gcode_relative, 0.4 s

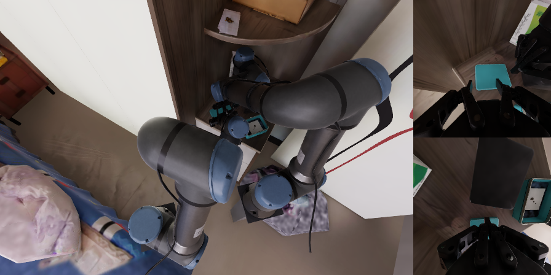R 481 -251 722, -13 4 -99, -98 -17 12, 1. L 426 -153 738, 63 3 -77, 13 -99 7, 60. Camera -78 36 1648, 41 -10 -91, -24 -97 0

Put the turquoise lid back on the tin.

T1 G91 G1 X0.6 Y-2.9 Z-11.9 A0.1 B-0.2 C0.1 S0.4
T2 G91 G1 X27.1 Y3.3 Z-20.6 A-4.0 B0.7 C-0.1 S59.6
